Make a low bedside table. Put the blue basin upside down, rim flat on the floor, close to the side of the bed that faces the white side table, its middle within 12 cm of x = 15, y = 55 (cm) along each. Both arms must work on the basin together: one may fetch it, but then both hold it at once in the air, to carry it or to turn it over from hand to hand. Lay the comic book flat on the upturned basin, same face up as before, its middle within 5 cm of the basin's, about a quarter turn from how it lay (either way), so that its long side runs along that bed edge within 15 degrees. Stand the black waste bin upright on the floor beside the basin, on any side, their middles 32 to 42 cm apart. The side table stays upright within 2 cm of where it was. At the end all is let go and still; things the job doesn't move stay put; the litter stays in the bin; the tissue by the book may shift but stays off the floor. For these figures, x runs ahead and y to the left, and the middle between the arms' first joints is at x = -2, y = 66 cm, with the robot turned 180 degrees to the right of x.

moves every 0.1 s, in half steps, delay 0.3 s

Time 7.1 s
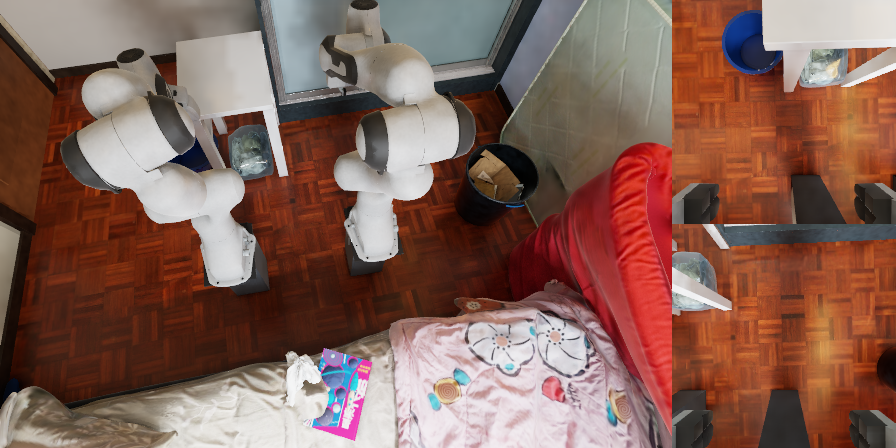C565 R519725474500600497599501516078e538638362 L369743450499600500599500517078e411633355

L425560494
L423564498496500502500
L418570499
L433558499
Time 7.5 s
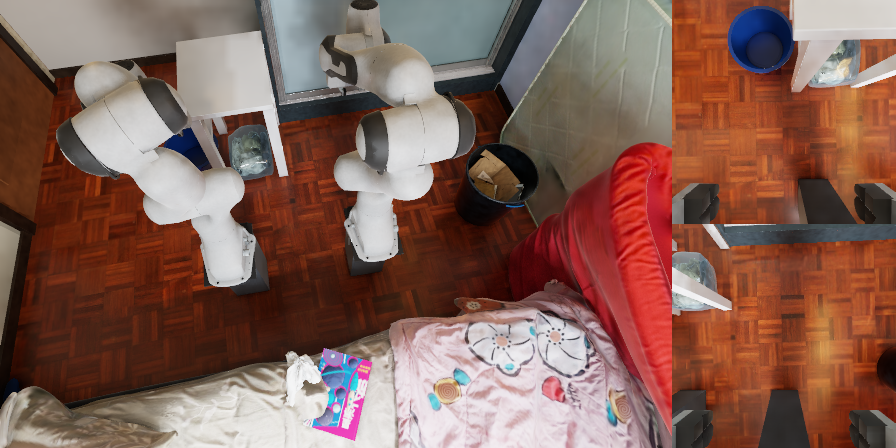C565 R519725474500600497599501516078e538638362 L360751448500600501598500518078e407632363

L434566502496498499500
L434570508498494496500
L431574508500492494500
L427584509500490494500
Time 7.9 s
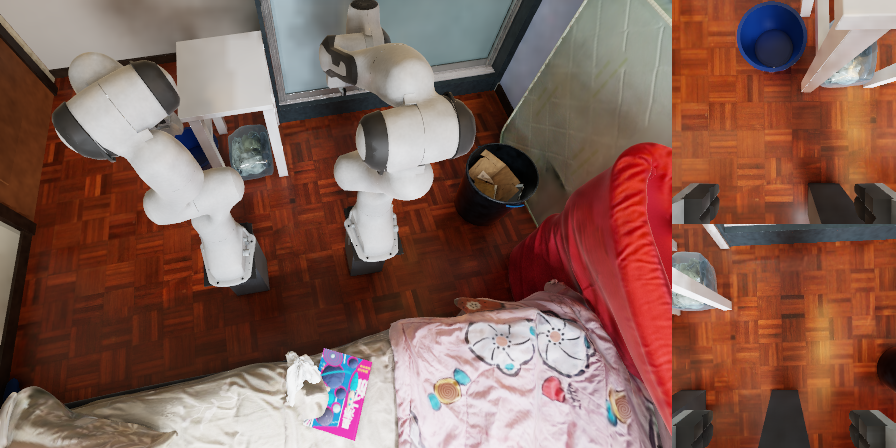C565 R519725474500600497599501516078e538638362 L350758447499600501598501518078e402632373

L427592512498488496500
L431590516500488497500
L434594519500486497500
L439598523501484496500
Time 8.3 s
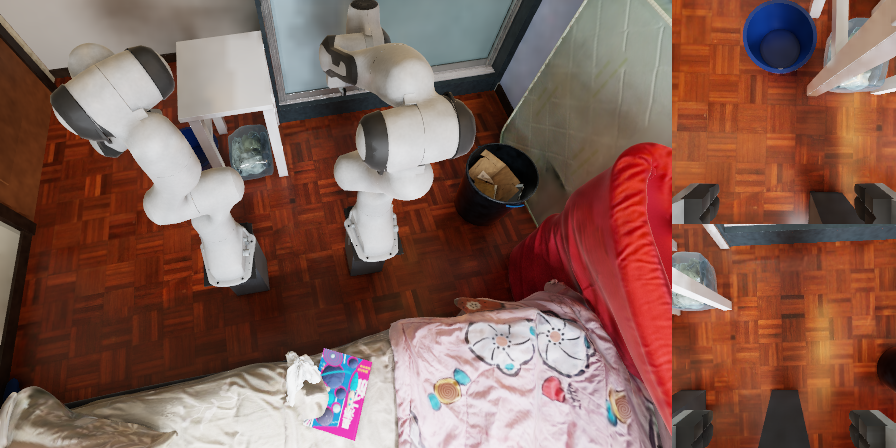C565 R519725474500600497599501516078e538638362 L342766448502600503597497523078e396634385

L446592524501484496500
L451596531503480494500
L454598534504476493500
L458594535504478493500
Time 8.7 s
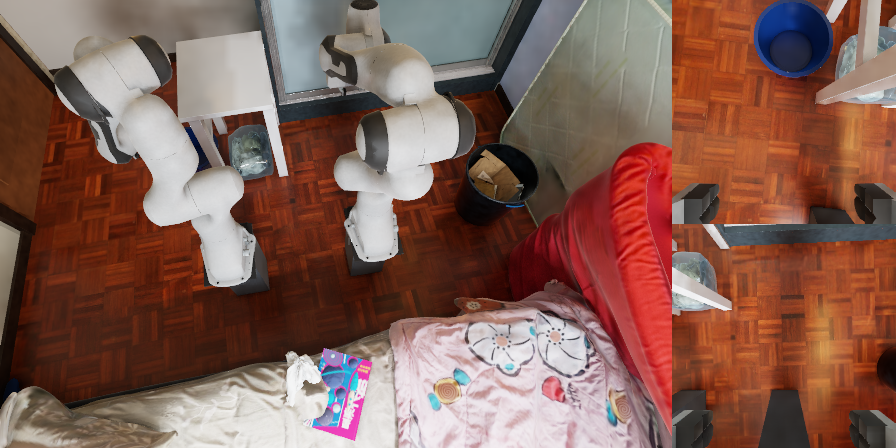C565 R519725474500600497599501516078e538638362 L334777450503600506595495531078e390639400

L462598539505476491494
L467600543508472491494
L471598544508472491500
L474600547508470491500
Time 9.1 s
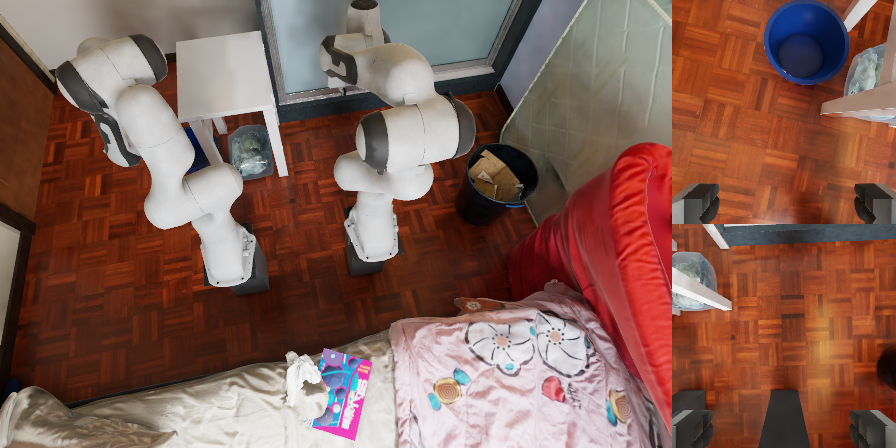C565 R519725474500600497599501516078e538638362 L328788455506599508590491542075e382647411

L477602549509468490500
L479600551511468491500
L479602551511466491500
L479604551511464491500
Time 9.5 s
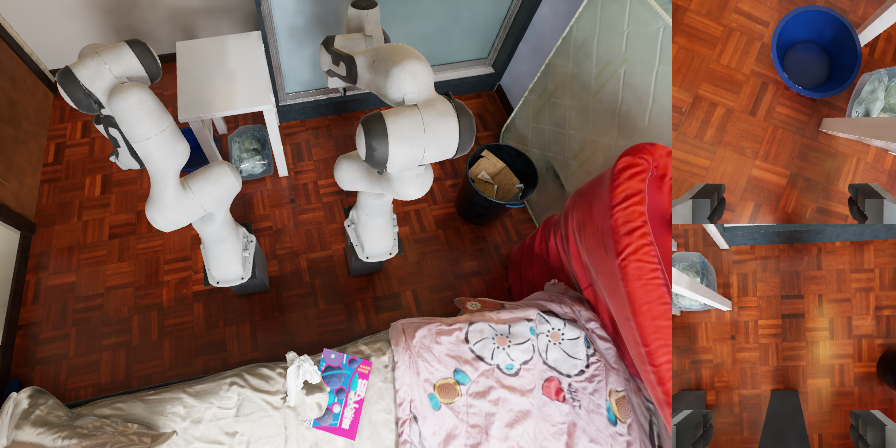C565 R519725474500600497599501516078e538638362 L325800460509599513582485555071e373656418

L479602551509464490500
L480604552509464490495
L480604555511462488495
L482600553512462489500
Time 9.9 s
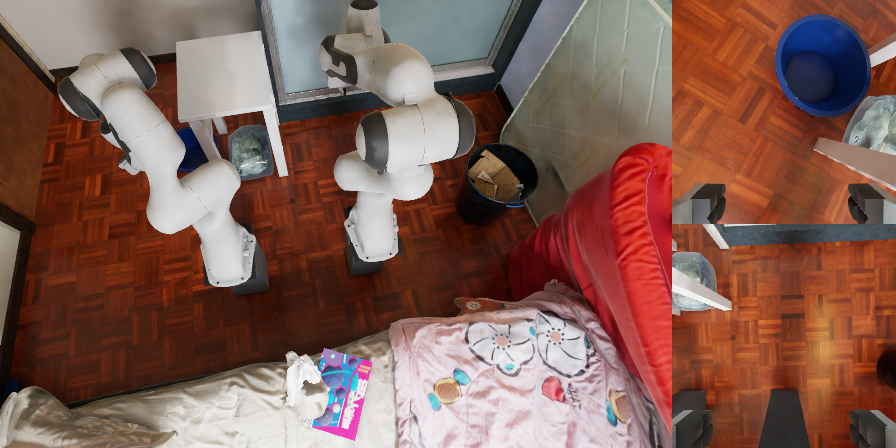C565 R519725474500600497599501516078e538638362 L323812467511597520572479566071e365667423

L480602555512460489500
L479604553512458489500
L479600553511460491500
L479602553511460491500
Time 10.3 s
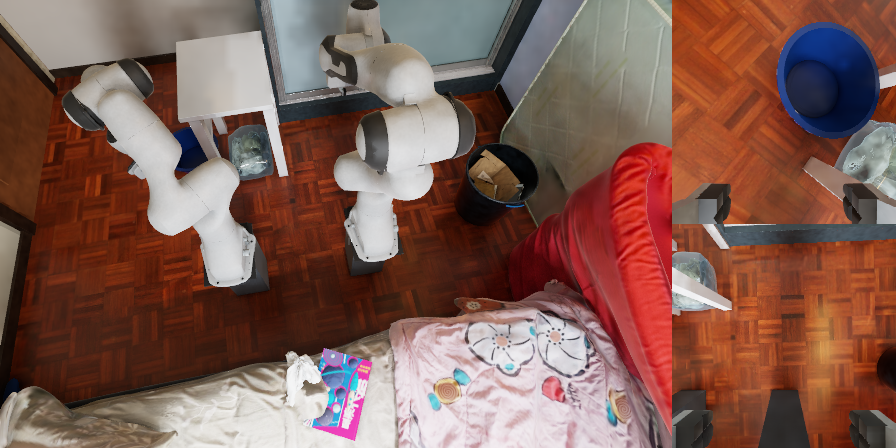C565 R519725474500600497599501516078e538638362 L322824474512596526559472576065e358680425

L480602555511460491500
L481596551511462491500
L484578539508470494500
L483568533508472494496
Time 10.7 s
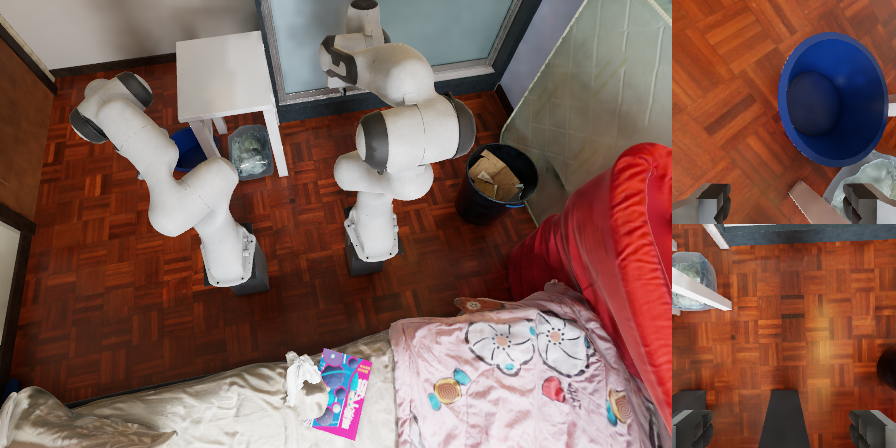C565 R519725474500600497599501516078e538638362 L320836481512594533543465583065e352693427

L486558530507474495500
L487550529507476495500
L489546525507478495500
L491542522504482496500
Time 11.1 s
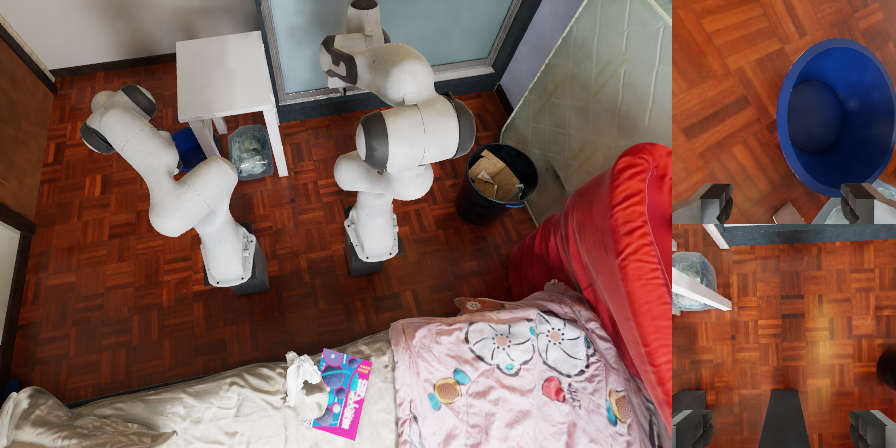C565 R519725474500600497599501516078e538638362 L318846486511592537531461587060e350705428

L492538517504484496500
L495530512503486497500
L496528513503488497500
L498528514503488497500
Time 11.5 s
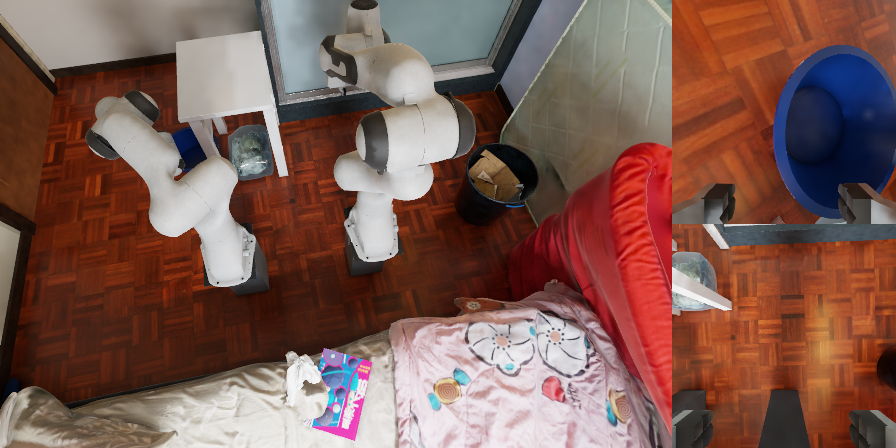C565 R519725474500600497599501516078e538638362 L317851489510591540523459588060e350711428

L498530514504488498500
L499528513504488498500
L501526511503490497500
L499522507501492499500
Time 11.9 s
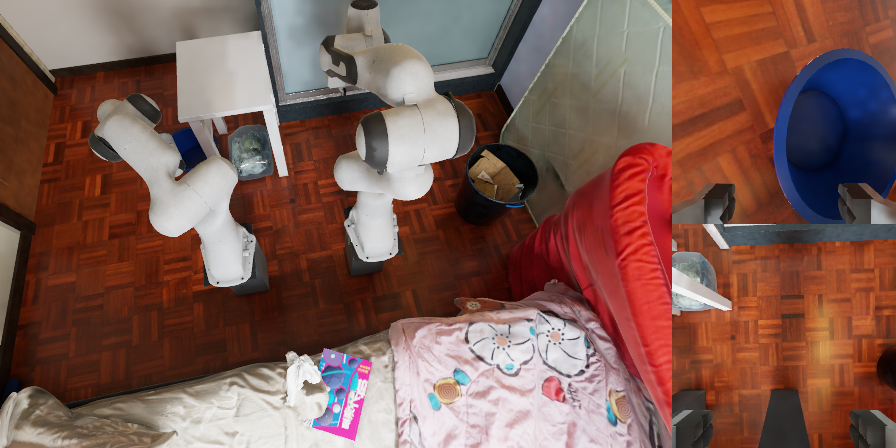C565 R519725474500600497599501516078e538638362 L316853490509591541520458588060e350713428

L499516504501492499500
L499514504501494499500
L500514503501494499500
L500512503
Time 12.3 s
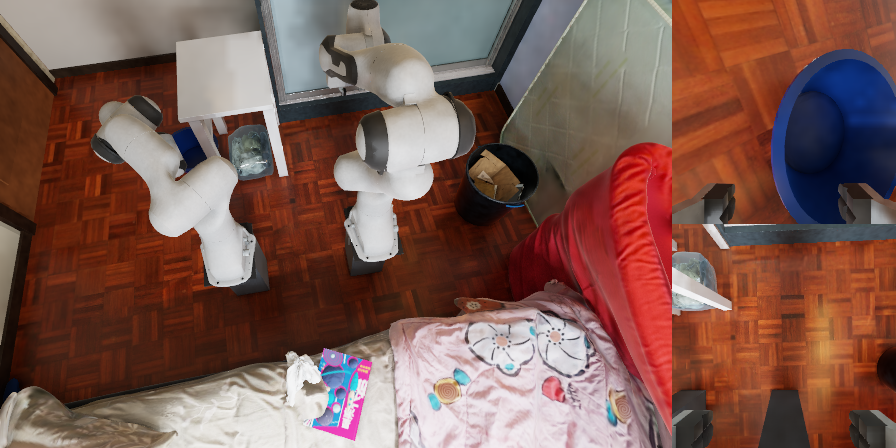C565 R519725474500600497599501516078e538638362 L316855491509590542518457588060e350716428

L500510503
L500506503
hold
hold
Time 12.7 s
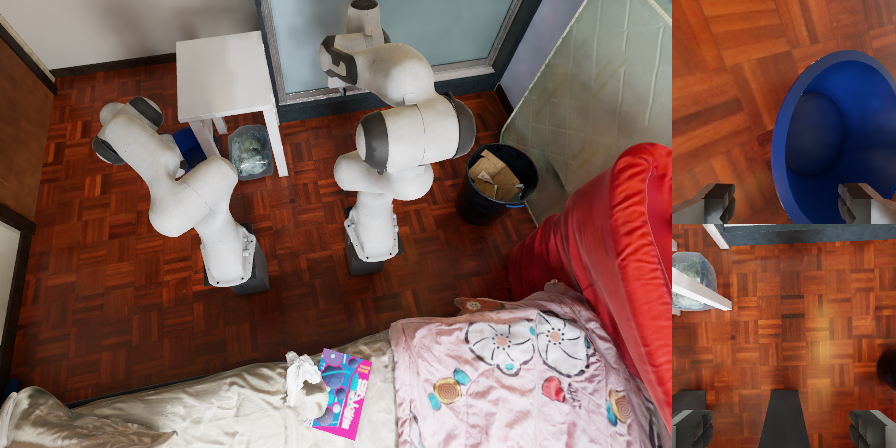C565 R519725474500600497599501516078e538638362 L316856491508590543516456589060e350717428

hold
hold
hold
hold
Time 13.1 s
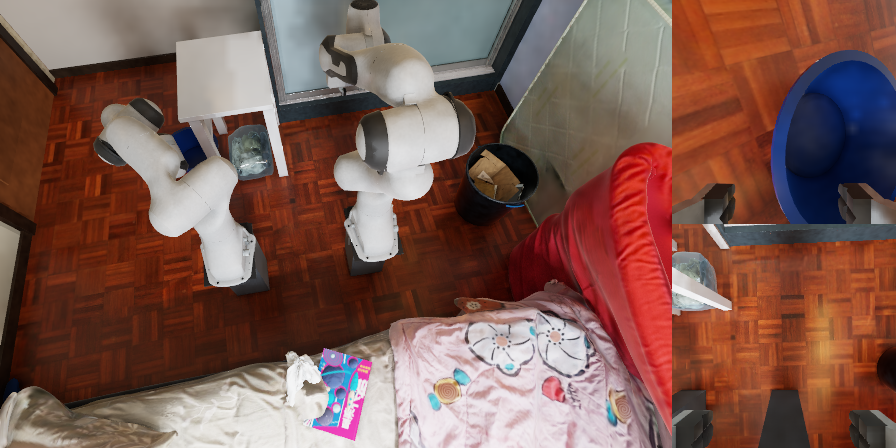C565 R519725474500600497599501516078e538638362 L316857492508590543515456589060e350719428

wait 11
L503526508
L505554521
L507580531
L504580531
L502594537
L498602541
L495584536
L493574532499504504500
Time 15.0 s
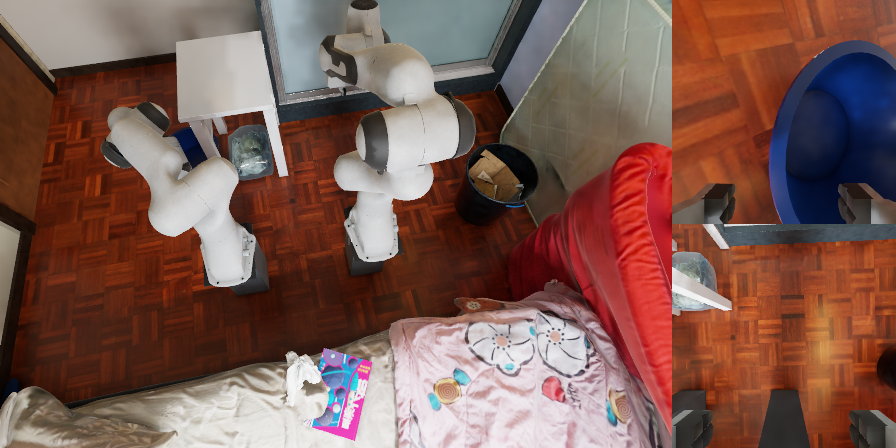C565 R519725474500600497599501516078e538638362 L318863494508590543513456589060e353725430

L496562529500506503500
L494548524500506503500
L494540522500506503500
L494530516500506503487
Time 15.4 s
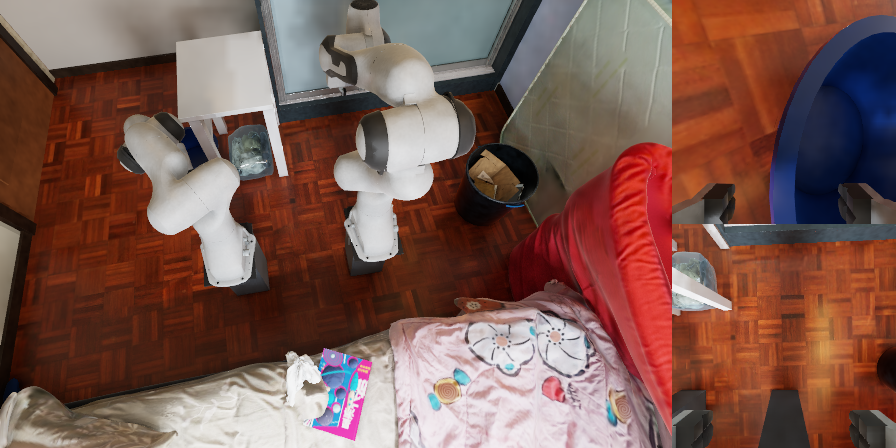C565 R519725474500600497599501516078e538638362 L318873498508590543513457589060e358736431

L496522513500506503487
L498518509499506501500
L499516507499506501506
L500514506499506501500
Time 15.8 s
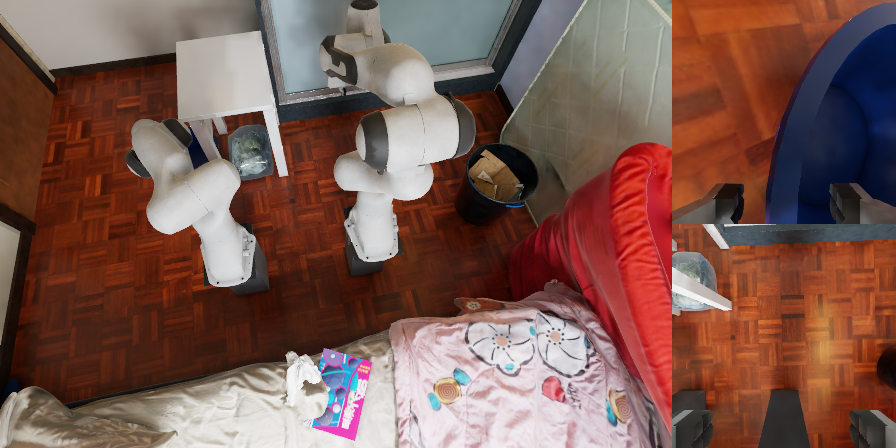C565 R519725474500600497599501516078e538638362 L318876500507590543513456589045e361742431

L500516506497506500500
L500514506
L500512503499504501460
L500506503501502501460
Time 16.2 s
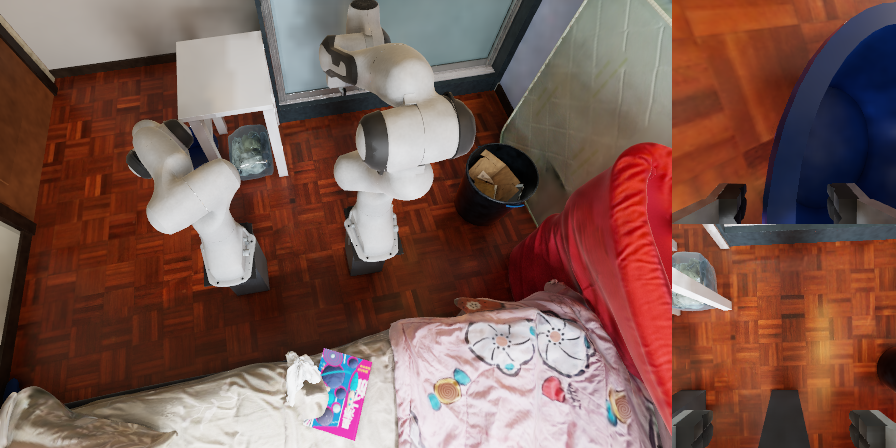C565 R519725474500600497599501516078e538638362 L318877500507590544514456589047e362743431

L499502501500500500471
L497498500500500500491
L499498499500500500491
L500498497500500500491
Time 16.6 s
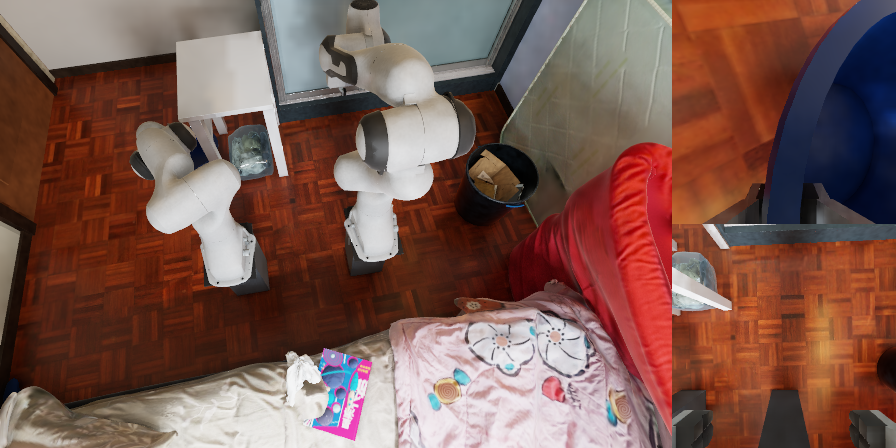C565 R519725474500600497599501516078e538638362 L318879501508590543516457589010e363746431

R483504501500486503500 L478480486
R468506503500472503500 L458462475
R462508503500470503500 L453456471
R452512505500464506500 L446440462
R446514506500458506500 L448428453501504496491
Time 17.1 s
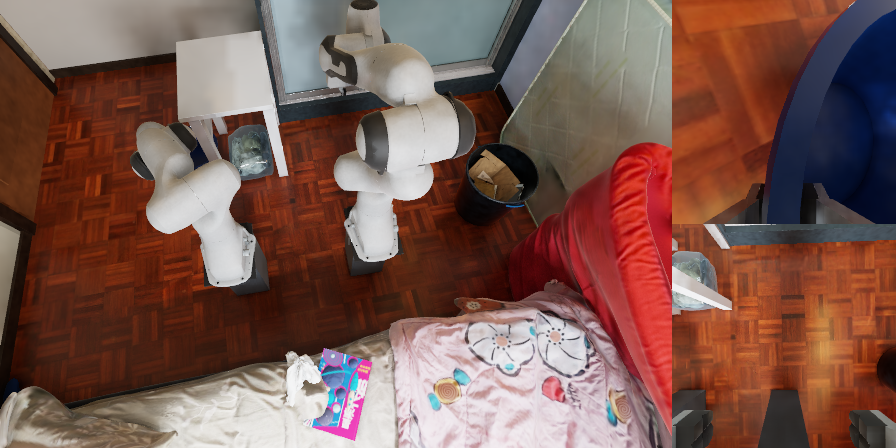C565 R519725474500600498598501519078e538638362 L317879501507590543516457589010e363745431

R454516507499464507500 L465432458500506494491
R452520508496462507495 L477430445502510491491
R449522508496460507495 L489430431504512490491
R454520509495464509500 L501436433504512490491e445398477
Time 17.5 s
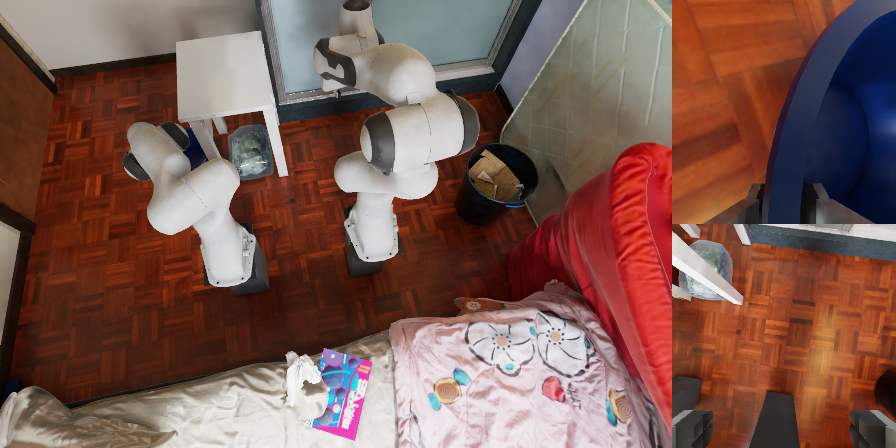C565 R513725474499600499593501536078e540638363 L308874496505590543514456589010e358742429

R452518511496466510500 L512438424508514488491e440394468
R451516512496466510500 L521436420511514488491
R451516512496464510500 L527436411512514487491
R461514511496474507500 L528442433511510488491
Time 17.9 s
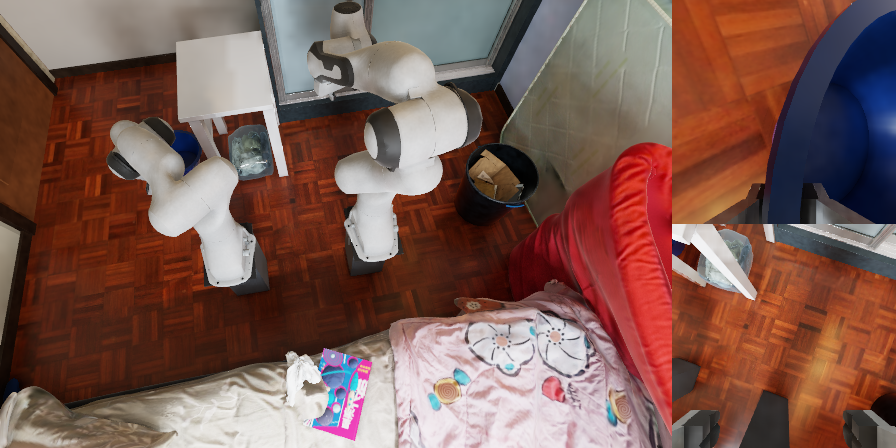C565 R507727474499600499585502552071e542637365 L302870487509590543517456588010e351734425

R461514511496474507500 L529440432511510488491
R458514511496472507500 L530438430512510489491
R454514512495466509500 L533436422514512488491
R461514511495474509500 L529440438512510489491
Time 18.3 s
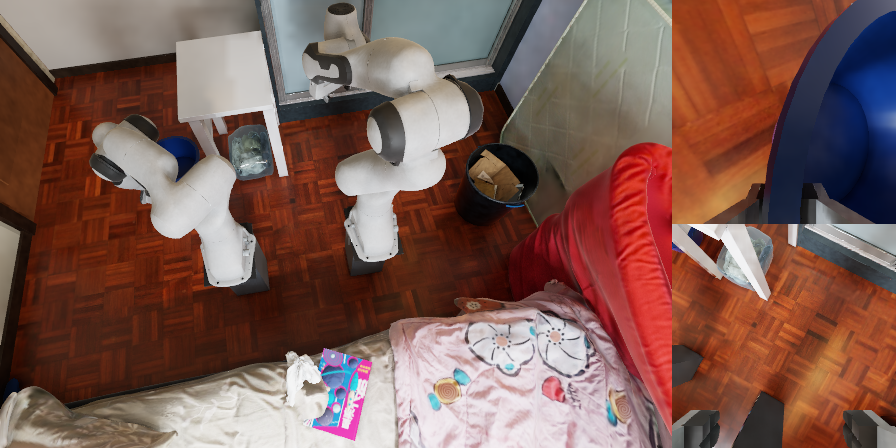C565 R502728474497600499576503564071e543636369 L302867475516588545519452586010e344726419

R460514512495472509496 L529436432514510491491
R458516511495470509500 L527434428514512491491
R452516511495466509500 L531434418515514489491
R459514509496474507500 L529440435512512492491
